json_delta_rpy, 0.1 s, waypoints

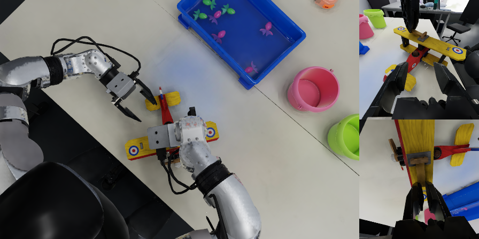R 256 -48 116, 1 -1 -100, 64 76 0, 14. L 234 76 96, -3 -94 -34, -100 2 1, 49. Camera 192 -68 905, 10 8 -99, 65 -76 0

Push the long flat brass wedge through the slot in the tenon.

{"right": {"position": {"x": -6.7, "y": 4.8, "z": -2.0}, "rotation": {"roll": -0.2, "pitch": 0.1, "yaw": 0.7}, "grip": 0.00}, "left": {"position": {"x": 0.4, "y": 0.3, "z": 0.2}, "rotation": {"roll": 0.1, "pitch": 0.0, "yaw": -0.2}, "grip": 0.60}}
